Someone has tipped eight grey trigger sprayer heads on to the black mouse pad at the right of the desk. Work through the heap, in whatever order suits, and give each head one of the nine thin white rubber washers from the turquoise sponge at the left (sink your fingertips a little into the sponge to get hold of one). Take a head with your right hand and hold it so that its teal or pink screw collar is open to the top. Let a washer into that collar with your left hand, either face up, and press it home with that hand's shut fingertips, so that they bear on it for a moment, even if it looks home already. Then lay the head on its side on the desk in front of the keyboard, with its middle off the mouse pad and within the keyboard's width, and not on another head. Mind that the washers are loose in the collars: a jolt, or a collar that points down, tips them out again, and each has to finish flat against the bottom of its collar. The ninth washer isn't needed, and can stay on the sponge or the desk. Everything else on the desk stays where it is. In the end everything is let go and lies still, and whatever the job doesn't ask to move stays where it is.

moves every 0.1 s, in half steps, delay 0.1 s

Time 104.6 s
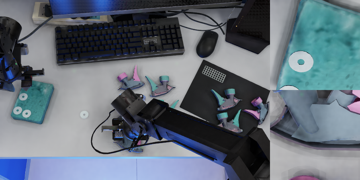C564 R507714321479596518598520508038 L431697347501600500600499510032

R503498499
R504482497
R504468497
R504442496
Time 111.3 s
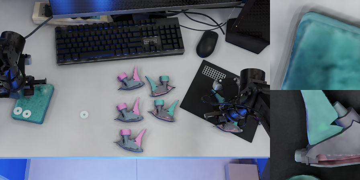C564 R583713334496598519598501519031 L430712347500600500600500510024

R485436495504498496490 L501452498
R450418497521488486490 L518436491
R422416494532482476490 L533428483
R394418496546478472490 L552428477
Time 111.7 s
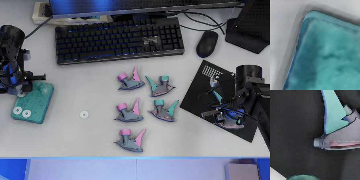C564 R577702334502596528596491525031 L430705348498600501600502510024

R389422502554482469490 L560434474
R381438505561486477490 L564438472498496495500
R377452508565490486490 L562438471498496495500
R375472509566494498490 L563438469498496495500
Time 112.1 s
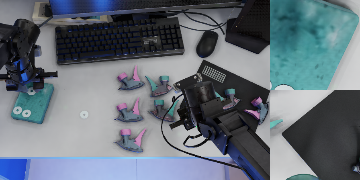C564 R553691332510580559587464534031 L441695345499600501600501509024

R371480511569496506490 L564436470
R371486511565498517490 L565438468
R374482510563498525490 L564442467
R378480510557500533490 L565456464
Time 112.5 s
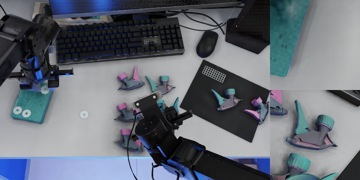C564 R528691332503551586585453525031 L453685341500600502600500510024

R380478507553500538490 L568470463
R381480505545500543490 L573482463496496498500
R379480504541500548490 L573486465496494498500
R376478502536500554490 L571486466497494496500
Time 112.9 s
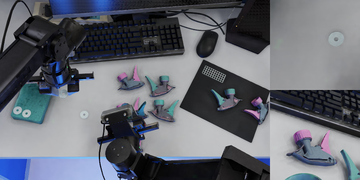C564 R504693332493524597593466515031 L467681336500600501600500510024

R375480500533498559490 L566486466
R406482500523498547490 L550486472
R437484500515500537490 L534488477
R470484501508502520490 L513490487
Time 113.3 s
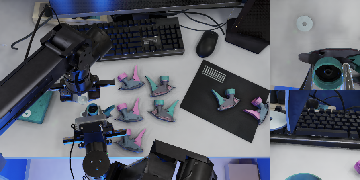C564 R483693332487504599599493513031 L479680331500600501599500511024

R488488501504500509490 L504490491
R497490501 L500490491
R497490501 L500490491
R497492501 L500490491
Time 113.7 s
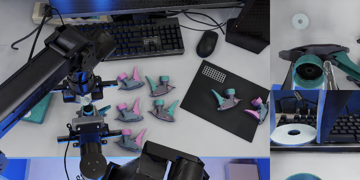C564 R480692332487501599599498513031 L480680331500600501599500512024

R497492501 L500490491
R497492501 L501490494
R497496501 L503492495
L502494496
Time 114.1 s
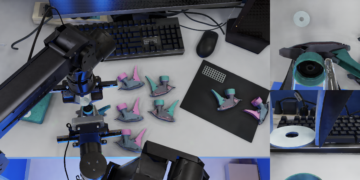C564 R480692332487500599599498513031 L480680330500600500599500512024

L501496498
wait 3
L502506501
L504512502
L505526503
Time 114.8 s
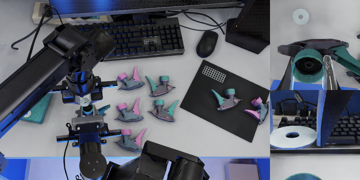C564 R480691332487500599599498513031 L480680330500600500599500512024

L506536505
L505534507
L505528507
L504518504
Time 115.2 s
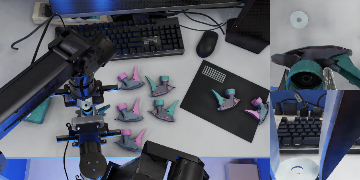C564 R480691332487500599599499513031 L480685330500600499599500512024

L503510504
L501504503
hold
hold
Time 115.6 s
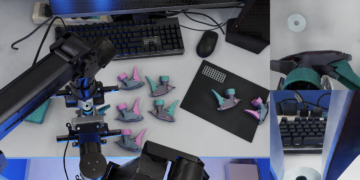C564 R480691332487500599599499513031 L481687330500600500599500512024

hold
L500502500500500500514
L500502500500500500506
hold
hold
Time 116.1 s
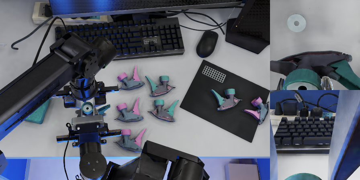C564 R480691332487500599599499513031 L481687330500600500599500512031

hold
hold
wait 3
L500500500500500500479
L500500500500500500479
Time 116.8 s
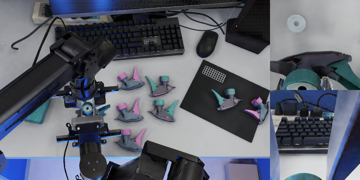C564 R480691332487500599599499513031 L481687330500600500599500512026

L500500500500500500490
L498502499
L500510500
L500516500
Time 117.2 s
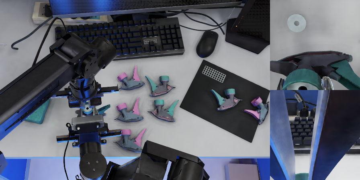C564 R480691332487500599599499513031 L480688330500600500599500512010

L502520501502500501490
L502520501502500501490
L501516503
L501514503
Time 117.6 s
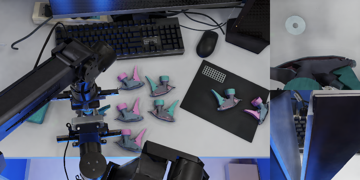C564 R480692332488501599599498512031 L481691330500600500599500512000

R500496500 L499510502
R500494500 L501508503
R500494500 L498504504
R500494500 L498500504
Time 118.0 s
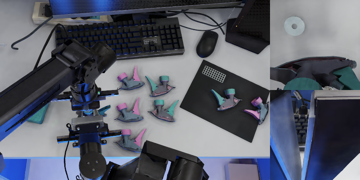C564 R480692332488501599599497512031 L481691330501600500599499512000

R500494500 L499482502
R498496499 L499466502
L496450500
R500506500 L494442495
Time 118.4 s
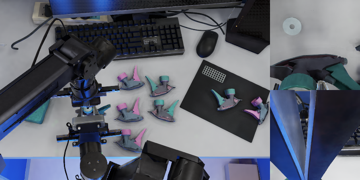C564 R480690333488499599599500512031 L481686331502600502599497512000

R500506500 L494456495
R500504500 L494476495496500504500
L496496496496500504500
L496504498
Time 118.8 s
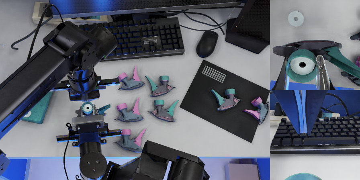C564 R480691333487500599599499513031 L481677331502600502599498512000

L498506499
L498504499
L498504499
L500504500
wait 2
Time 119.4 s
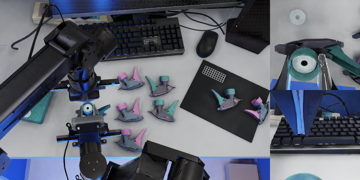C564 R480691332487500599599498513031 L481678331501600500599499512000

hold
hold
R510502498496500498490 L481506502500496500532
R521504497494498495490 L464512504500492500532
R545506496487496491490 L426520510503482499522
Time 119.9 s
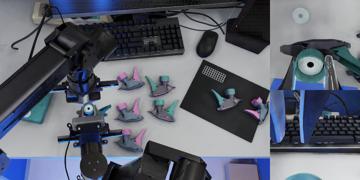C564 R481691332487502599599497513031 L479679330499600499599501513019

R564510494479494489490 L399526514504474497505
R582514492471494487490 L382534517504470497500
R590520490464494486490 L379540518504470497500
R594524487457498487490 L385550518505470498500
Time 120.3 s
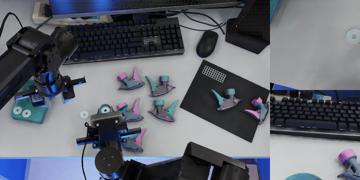C564 R497691330483520597598491519031 L454687331499600498594502535032

R595526485452500489490 L391556517505470498500
R598532484446504491490 L415546513504478497500
R598538482441508493490 L437534513504484497500
R600542479437514495490 L470516510504494496500
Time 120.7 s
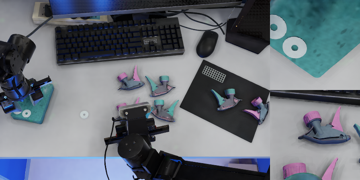C564 R513693328485546588598493521031 L437696333499600498587502550032

R600538479434518498490 L490506506
R590542478433518500490
R576546478433518500490
R548554480437512500490
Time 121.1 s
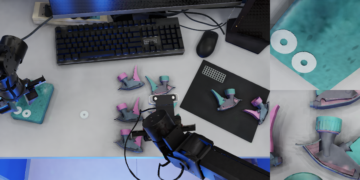C564 R531699326494578563599499511031 L435697334500600499586501552032

R529556483440508499490
R513552487450504497490
R505546489459500497490
R504536493470498498490
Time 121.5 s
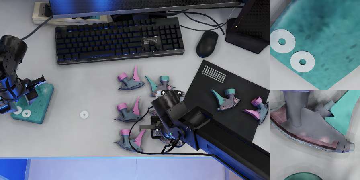C564 R536709324497595532600502504031 L435697334500600500586500551032

R503526495477498497490
R502516496486500497490
R502510496490500497490
R504506497495500497514
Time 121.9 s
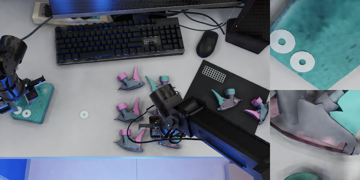C564 R536713323497598520600502505031 L435697334501600500586500551032

R505504498496500498514
R505496498497500496510
R504490497
R504466496
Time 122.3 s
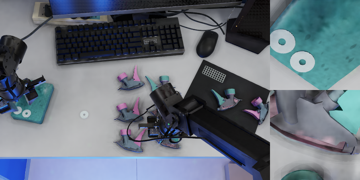C564 R536713323497598519600502505043 L435697334501600500586500551032

R505446494
R505434494
R506434492
R509450491
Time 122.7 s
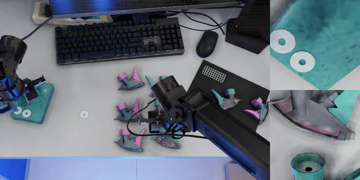C564 R536702323496598519600503505043 L435697334501600500586500551032

R508468493
R507488495
R506496496
R505500498
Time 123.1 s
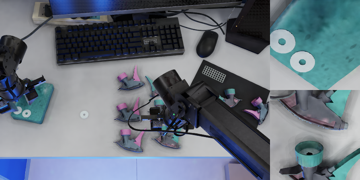C564 R536696322497598518600502506043 L435697334501600500586500551032

R504500500
R504500500
R504500500
hold
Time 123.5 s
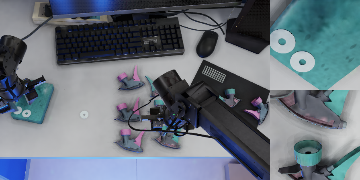C564 R536696322497598518600502505043 L435697334501600500586500551032

hold
hold
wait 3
R518498509
R537496516
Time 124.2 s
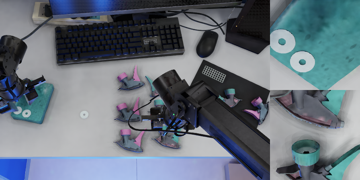C564 R537696322498598518600501505043 L435697334501600500586500551032

R574492535
R599488548
R618486555
R620488556499492502500
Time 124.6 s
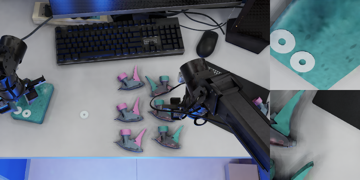C564 R553694330499598518600501501043 L435697334501600500586500551032

R621488557499490502500
R621488558500490500500
R615488556502490501500
R613490552504492502500
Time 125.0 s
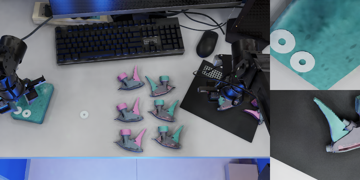C564 R578692342500598518600500502043 L435697334501600500586500551032

R581492539504492502500
R552496526502494501500
R517498511501494503500
hold
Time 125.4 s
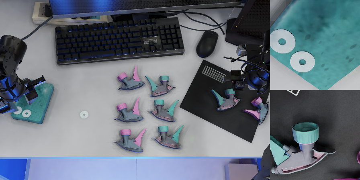C564 R594691349500598519600499503043 L435697334501600500586500551032

hold
hold
hold
hold
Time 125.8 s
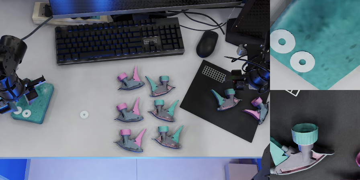C564 R594691349499598519600500504043 L435697334501600500586500551032

hold
hold
hold
R500510504 L500508500
R498522508 L500518500
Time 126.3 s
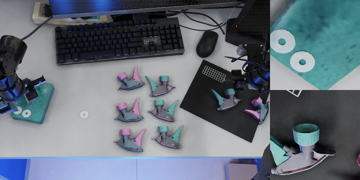C564 R593691349498598520600501505043 L435697334501600500586500551032

R496552516 L497536501
R495574522 L496550504
R495578527 L495556506
R498572526 L497552505
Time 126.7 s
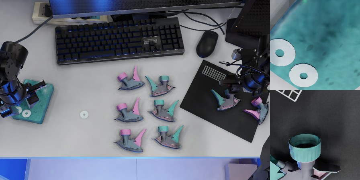C564 R593703352498598519600501506043 L434706333500600500586500551032

R500560522 L500540504
R501550516 L500530504
R501530512 L500520504
R501518507 L501514503
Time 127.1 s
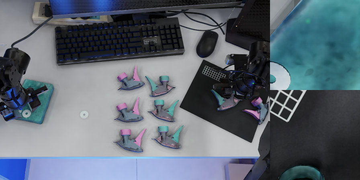C564 R593712354498598519600501506043 L434711334501600500586499551032

R500508504499500497474 L501510503501500503488
R499506502498500499474 L499506502501500503488
R500504500498500499485 L497506501499498502493
R500504500500500500487 L497506501499498502495
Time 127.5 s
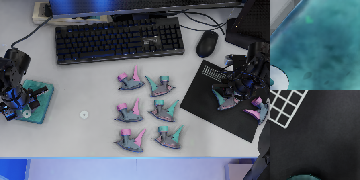C564 R593713355498598519600501506031 L434712334501600501586499551024

R499504502500502500487 L497506501499500502495
R497504501500502500487 L497504501
L497504501499498502506
hold
